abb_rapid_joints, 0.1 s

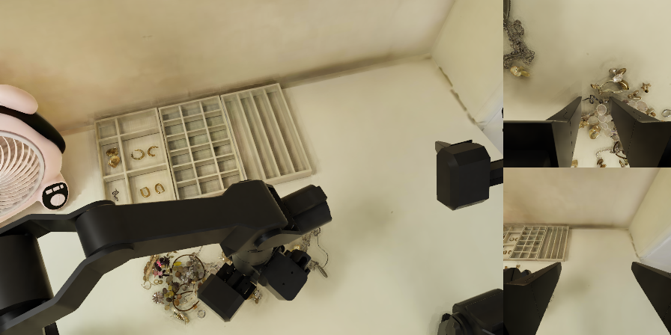R joints -49 40 66 -66 2 2, 191 -268 289, 76 15 -64, 20 -98 0, 86. L joints -17 110 71 -53 0 65, 131 5 13, 0 3 -100, -74 67 2, 30. Camera -60 16 721, 48 -4 -88, -8 -100 0
T_ROB_R: MoveAbsJ [-48.5,40.1,66.2,-65.8,2.4,2.0], vmax, fine, tool0;
T_ROB_R: g_MoveTo 86.0;
T_ROB_L: MoveAbsJ [-17.1,109.6,71.1,-52.9,-0.4,65.2], vmax, fine, tool0;
T_ROB_L: g_MoveTo 30.2;

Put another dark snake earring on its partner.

T_ROB_L: MoveAbsJ [-16.1,106.3,73.4,-58.0,-0.2,64.6], vmax, fine, tool0;
T_ROB_L: g_MoveTo 27.0;
